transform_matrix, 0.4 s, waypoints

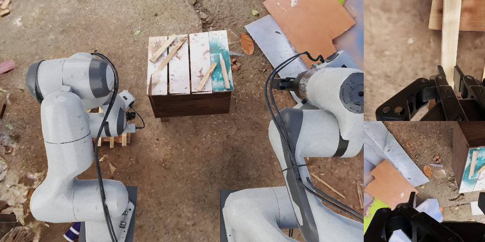R 345 -320 639, 48 -1 -88, 1 100 0, 88. L 408 280 62, 8 0 -100, -5 100 -1, 18. Camera -37 -22 1402, 32 2 -95, 4 -100 -1
right matrix: -0.877 0.012 0.481 0.345 0.010 1.000 -0.007 -0.320 -0.481 -0.002 -0.877 0.639; gripper: 0.088
left matrix: -0.996 -0.053 0.077 0.408 -0.053 0.999 -0.003 0.280 -0.076 -0.007 -0.997 0.062; gripper: 0.018

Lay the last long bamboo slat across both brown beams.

right matrix: -0.875 0.019 0.483 0.344 0.015 1.000 -0.012 -0.321 -0.483 -0.003 -0.876 0.639; gripper: 0.087
left matrix: -0.994 -0.046 0.104 0.411 -0.045 0.999 0.005 0.279 -0.104 0.001 -0.995 0.064; gripper: 0.000
